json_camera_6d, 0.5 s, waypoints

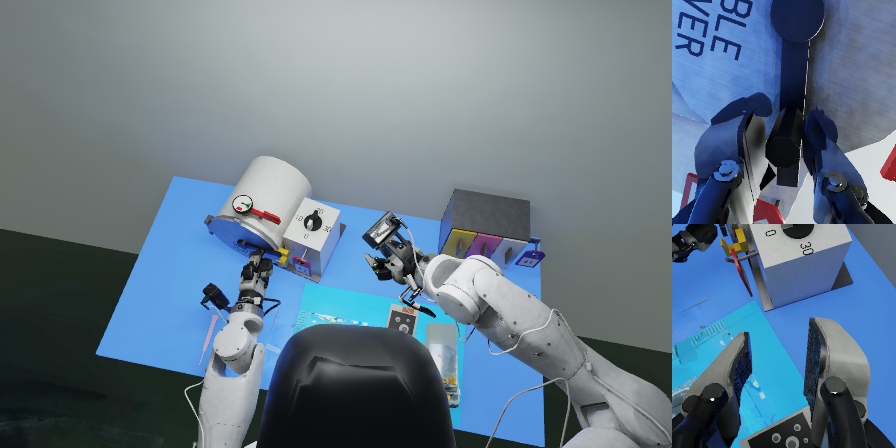R 78 58 956, -61 -21 76, 68 -64 36, 32. L -191 84 1137, 5 -75 66, -26 -65 -71, 18. Camera 1167, 1 -48 -87
{"right": {"position": [0.078, 0.058, 0.956], "rotation": [-0.411, -0.739, -0.533, 0.679, -0.639, 0.361], "gripper": 0.032}, "left": {"position": [-0.191, 0.084, 1.137], "rotation": [-0.966, 0.135, 0.223, -0.255, -0.651, -0.714], "gripper": 0.018}}

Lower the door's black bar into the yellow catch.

{"right": {"position": [0.078, 0.058, 0.956], "rotation": [-0.411, -0.739, -0.533, 0.679, -0.639, 0.362], "gripper": 0.032}, "left": {"position": [-0.189, 0.089, 1.146], "rotation": [-0.995, 0.050, 0.084, -0.097, -0.610, -0.787], "gripper": 0.011}}
